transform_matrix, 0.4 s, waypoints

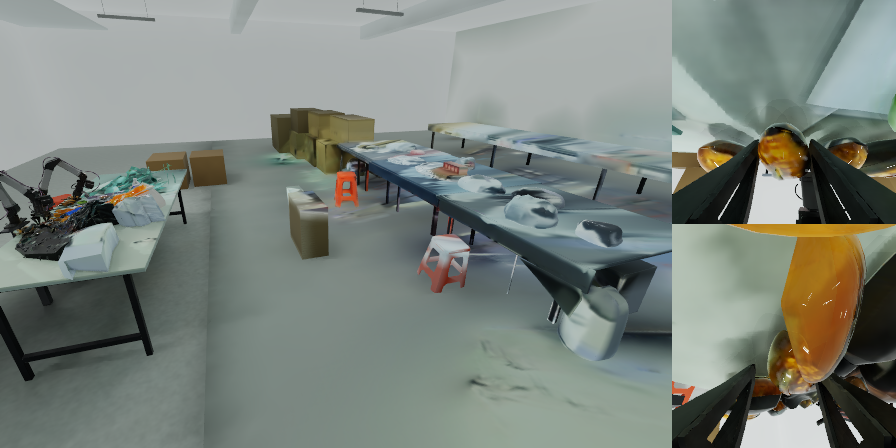R 201 -284 24, 14 -42 -90, 96 -16 23, 60. L 214 341 22, -45 -8 -89, 16 -99 0, 49. Camera 1726 -3287 1052, 27 88 -39, 95 -30 0
right matrix: 0.244 0.959 0.143 0.201 0.893 -0.164 -0.420 -0.284 -0.379 0.230 -0.896 0.024; gripper: 0.060
left matrix: 0.876 0.159 -0.455 0.214 0.140 -0.987 -0.076 0.341 -0.461 0.003 -0.887 0.022; gripper: 0.049

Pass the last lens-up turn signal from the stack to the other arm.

right matrix: 0.248 0.956 0.156 0.204 0.887 -0.160 -0.433 -0.287 -0.389 0.245 -0.888 0.024
left matrix: 0.865 0.159 -0.476 0.208 0.136 -0.987 -0.083 0.339 -0.483 0.007 -0.876 0.019; gripper: 0.006
